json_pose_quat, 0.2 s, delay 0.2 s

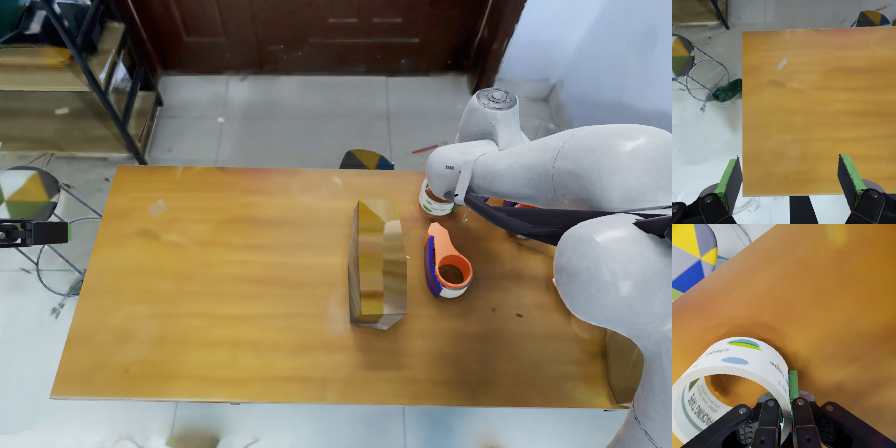R 621 -277 28, -1 -2 -100, -52 -86 2, 7. L 348 406 398, 49 -1 -87, 0 -100 1, 88. Camera 69 -10 954, 47 1 -88, 2 -100 0
{"right": {"position": [0.621, -0.277, 0.028], "rotation": [0.010, 0.964, -0.267, -0.003], "gripper": 0.007}, "left": {"position": [0.348, 0.406, 0.398], "rotation": [0.003, 0.968, 0.001, 0.251], "gripper": 0.088}}

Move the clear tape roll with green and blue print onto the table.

{"right": {"position": [0.631, -0.275, 0.016], "rotation": [0.002, 0.966, -0.260, -0.001], "gripper": 0.000}}
